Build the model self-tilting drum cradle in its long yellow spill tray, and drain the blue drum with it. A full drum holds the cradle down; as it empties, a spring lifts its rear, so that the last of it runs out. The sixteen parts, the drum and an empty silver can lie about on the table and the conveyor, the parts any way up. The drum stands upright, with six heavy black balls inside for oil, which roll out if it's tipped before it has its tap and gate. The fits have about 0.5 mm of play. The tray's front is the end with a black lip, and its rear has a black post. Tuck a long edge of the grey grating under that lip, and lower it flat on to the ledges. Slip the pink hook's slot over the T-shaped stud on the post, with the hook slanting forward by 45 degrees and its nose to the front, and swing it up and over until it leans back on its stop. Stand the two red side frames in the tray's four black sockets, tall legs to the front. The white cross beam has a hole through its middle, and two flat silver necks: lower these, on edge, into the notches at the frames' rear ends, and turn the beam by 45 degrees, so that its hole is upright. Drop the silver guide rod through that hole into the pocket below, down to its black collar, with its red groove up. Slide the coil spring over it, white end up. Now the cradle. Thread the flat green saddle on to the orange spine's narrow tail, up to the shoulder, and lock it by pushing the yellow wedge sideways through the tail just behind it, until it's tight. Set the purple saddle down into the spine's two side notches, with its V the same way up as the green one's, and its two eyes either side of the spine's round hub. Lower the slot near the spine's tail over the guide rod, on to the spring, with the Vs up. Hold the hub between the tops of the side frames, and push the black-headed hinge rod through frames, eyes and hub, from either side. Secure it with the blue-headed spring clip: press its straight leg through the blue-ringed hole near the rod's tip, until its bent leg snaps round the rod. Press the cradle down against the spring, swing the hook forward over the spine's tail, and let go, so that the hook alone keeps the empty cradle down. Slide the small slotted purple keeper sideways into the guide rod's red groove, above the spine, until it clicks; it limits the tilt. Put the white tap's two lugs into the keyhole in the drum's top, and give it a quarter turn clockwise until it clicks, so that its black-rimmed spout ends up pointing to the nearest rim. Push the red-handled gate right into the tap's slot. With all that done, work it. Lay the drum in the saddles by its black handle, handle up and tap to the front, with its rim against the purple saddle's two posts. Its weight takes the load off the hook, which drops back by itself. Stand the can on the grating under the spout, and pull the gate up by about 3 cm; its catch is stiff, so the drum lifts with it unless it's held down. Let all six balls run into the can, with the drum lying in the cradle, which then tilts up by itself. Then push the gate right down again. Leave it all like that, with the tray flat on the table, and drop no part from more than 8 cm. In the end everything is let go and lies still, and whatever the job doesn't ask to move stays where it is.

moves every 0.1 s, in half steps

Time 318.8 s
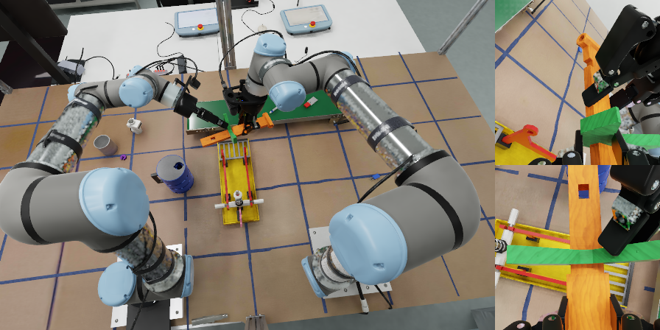C565 R492686373474596490465500594038 L479681374585546474523423440030

L506500503
L508500503
L508500503
L506500503
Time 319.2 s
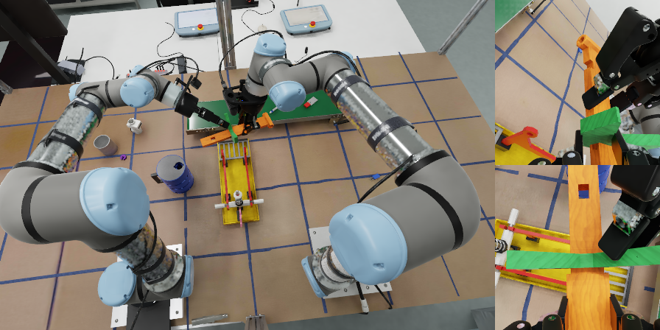C565 R492686373474596490465500594038 L480681374585546474523423440030

L506500503
L506500503
L508500503
L506500503
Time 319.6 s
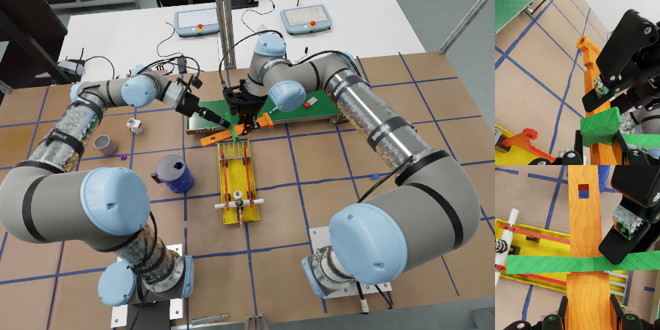C565 R492686373474596490465500594038 L481681374585546474523423440030

L504500502
hold
hold
hold
L500500500500500500528
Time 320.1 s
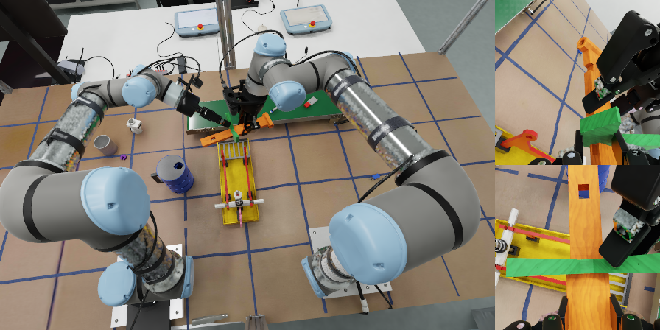C565 R493686373474596490465500594038 L481681375585546474523423440030

L500500500500500500528
L500500500500500500528
L500500500500500500528
L500500500500500500526
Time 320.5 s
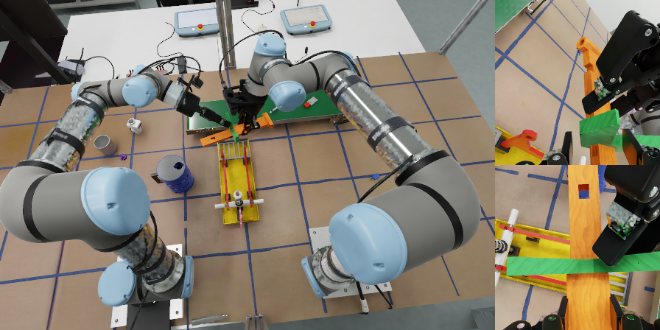C565 R492686373474596490465500594038 L482681374585546474523423440053

L500500500500500500509
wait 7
L494496503
L487494504
L483492506
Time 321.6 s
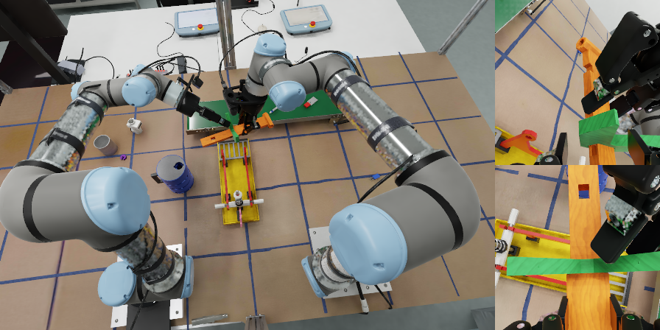C565 R493686373474596490465500594038 L481681374585546474523423440058

L479490505
L479490505
L481492506
L483492506
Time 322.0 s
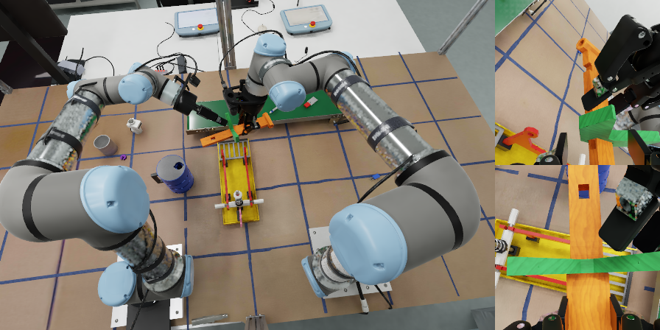C565 R493686373474596490465500594038 L479680375585546474523423440058

L483492504
L485494504
L485494504
L487494504
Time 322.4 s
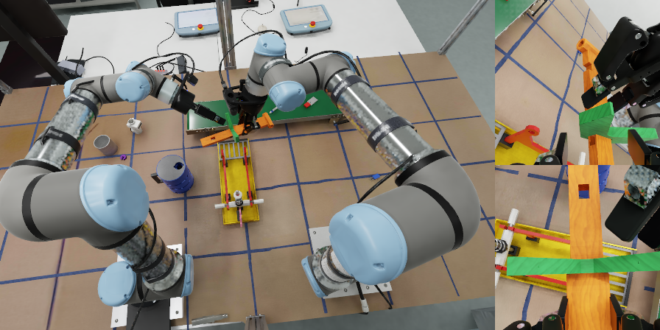C565 R493686373474596490465500594038 L477679376585546474523423440058

L490496503
L490496503
L490496503
L490496503
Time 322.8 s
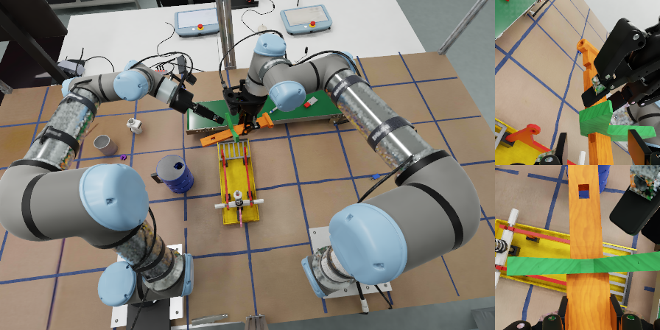C565 R492686373474596490465500594038 L476678376585546474523423440058

L492496503
L492496503
L492496503
L492496503
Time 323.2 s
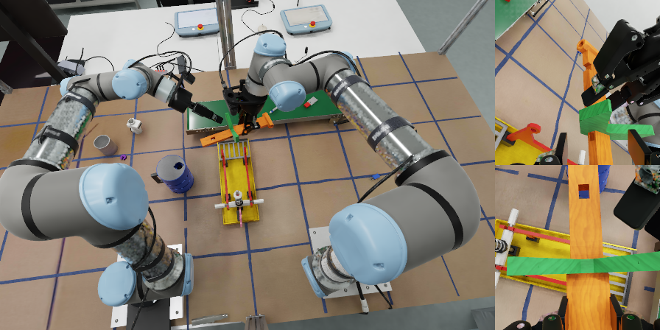C565 R492686373474596490465500594038 L476678376585546474523423440058

L492496503
L492498503
L492498503
L492498501
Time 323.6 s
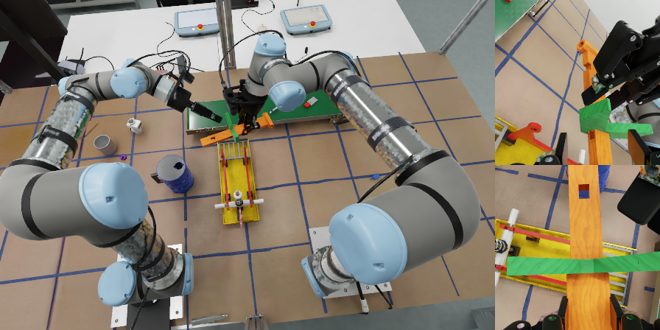C565 R492686373474596490465500594038 L475677377585546474523423440058

L494498501
L496500500
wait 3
L490506503500500502500
L465522508497500510500
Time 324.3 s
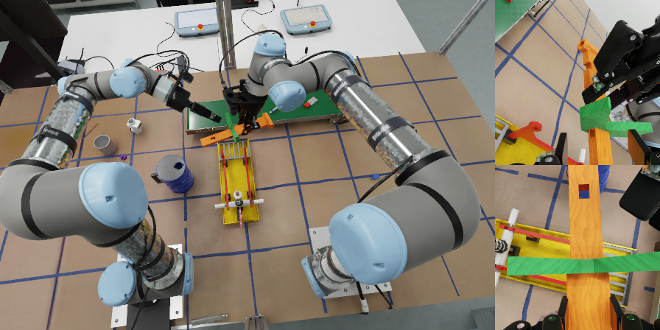C565 R492686373474596490465500594038 L474678377585546474523423440058

L426546515494500519500
L376574523488500533500
L323600530482498544500
L270622532477498556500
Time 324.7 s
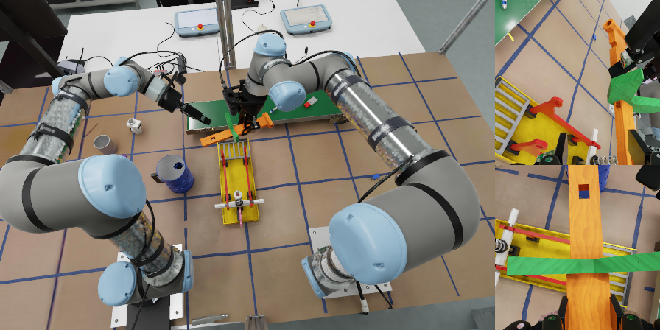C565 R492686373474596490465500594038 L461685379579555472532424444058

L308600524482498546500
L272610520477496554500
L239616512474494559500
L285592508480496548500
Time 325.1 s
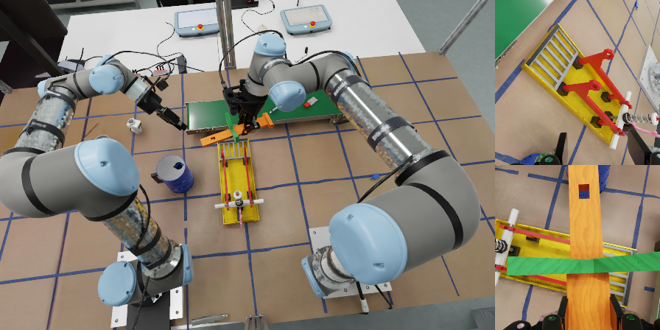C565 R492686373474596490465500594038 L434699382566568467550428451058

L248598501477494556500
L219600491474492561500
L271578492478494550500
L242580480475492555500
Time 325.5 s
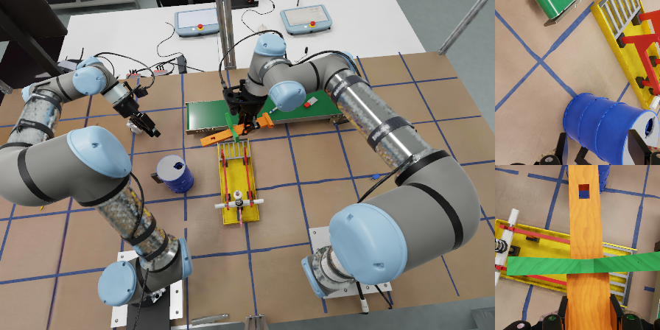C565 R492686373474596490465500594038 L403710381550578461566437459058

L234574471473492557500
L287558476478492546500
L280554469478492546500
L291546464480492544500
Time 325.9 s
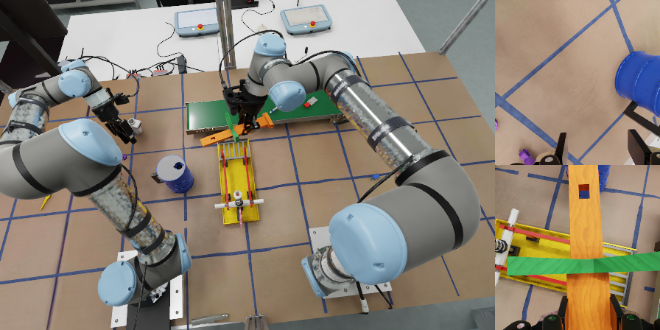C565 R492686373474596490465500594038 L375718378534582455580449467058

L305540464481492540500
L343530468486494533500
L394520479489496523500
L437512486494498513500
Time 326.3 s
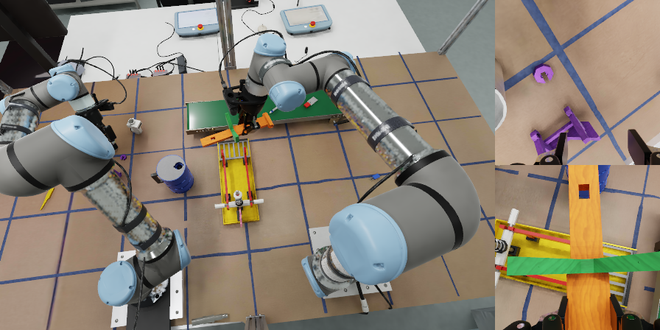C565 R492686373474596490465500594038 L356722374524583450587459472058

L467506494497498508500
L484502498
L492502499
hold
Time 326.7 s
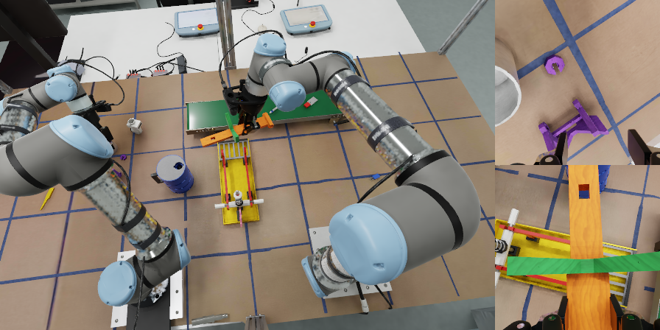C565 R492686373474596490465500594038 L353722374522583450588461473058

hold
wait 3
L482504498498500504500
L429518485492498513500
L353534468487496527500
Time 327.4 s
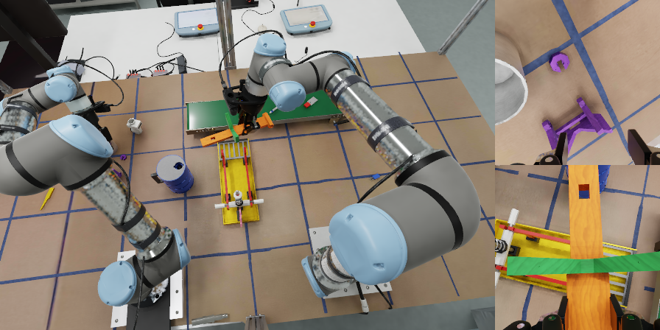C565 R492686373474596490465500594038 L350723373520583449589462474058

L271550443479492542500
L299544449481494536500
L255548427476492545500
L231548408471490551500
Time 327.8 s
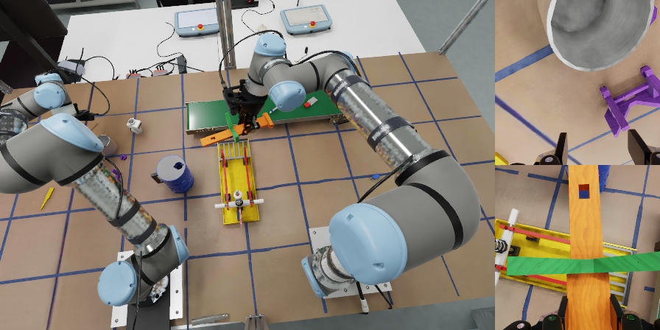C565 R492686373474596490465500594038 L324729367508581442595475479058

L282538422477492541500
L270536409474490543500
L290530409477492541500
L323524419480494534500
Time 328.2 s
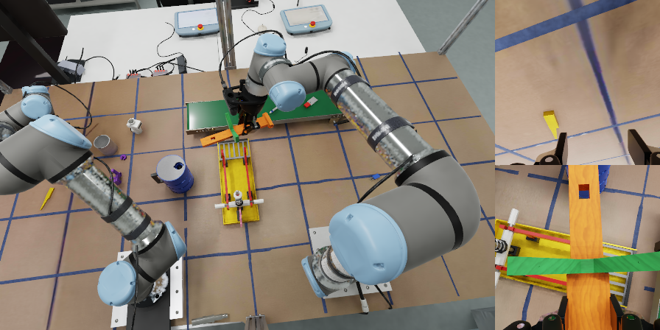C565 R492686373474596490465500594038 L296734356496575434598491485058

L372516440485496524500
L422508462490498515500
L458504479495498507500
L481500490
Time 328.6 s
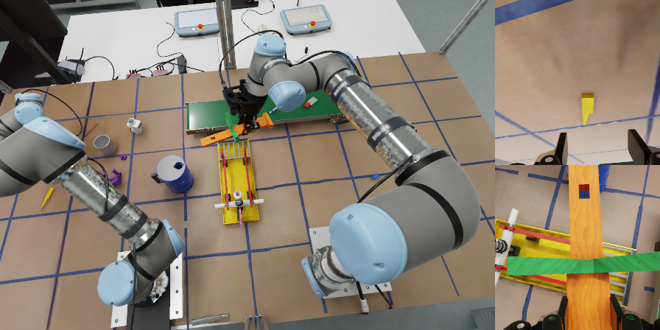C565 R492686373474596490465500594038 L284735350491571430599499486058

L491500495
L496500498
hold
hold
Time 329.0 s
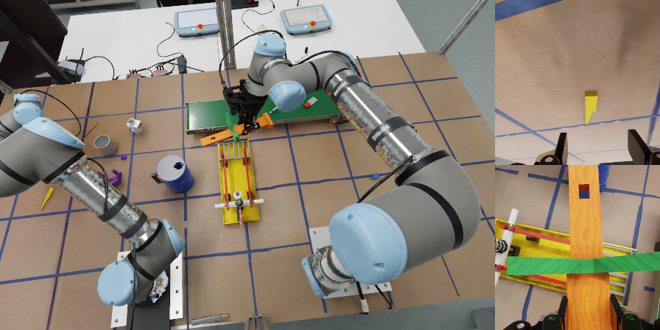C565 R492686373474596490465500594038 L283735350491571430599499487058

hold
hold
L500510496500500500486
L499520492500500500486
L500530486500500500486
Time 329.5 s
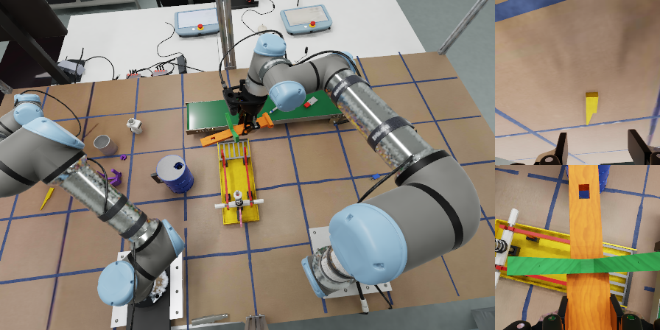C565 R492686373474596490465500594038 L283736350491571430599499487053

L500536482
L498538482500500500495
L498536482
L498534484
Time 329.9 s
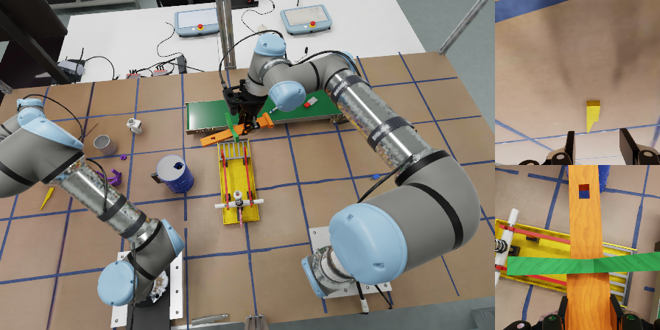C565 R492686373474596490465500594038 L283740348491571430599500487044

L500530486
L500528486
L500524488
L500522488
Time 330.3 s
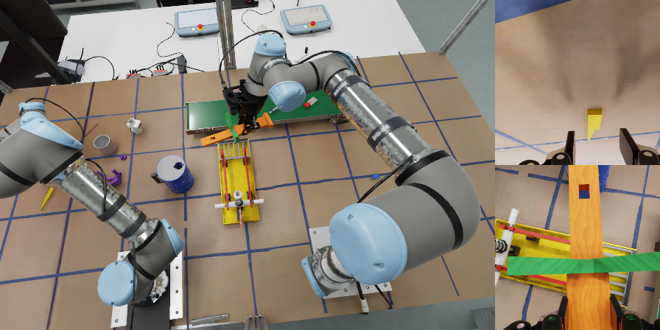C565 R492686373474596490465500594038 L282743346491571430599500487044

L500518488
L499516490
L501516490
L501514490
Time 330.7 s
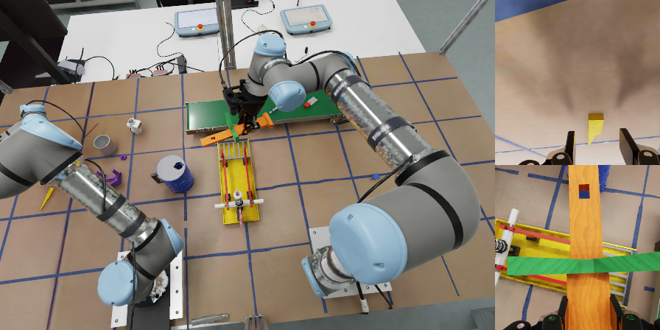C565 R492686373474596490465500594038 L282745345491571430599500487044

L501514490
L501512490
L501510492
L501508494
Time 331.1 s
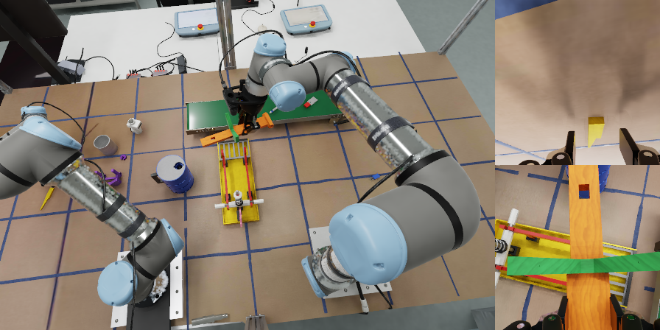C565 R492686373474596490465500594038 L282747344491571430599500487044

L501508494
L501508494
L501508494
L501508494
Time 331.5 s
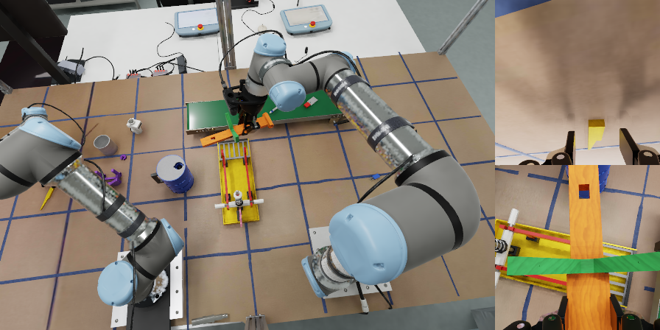C565 R492686373474596490465500594038 L282748343491571430599500487044

L501506494
L501506494
L501506494
L501506494
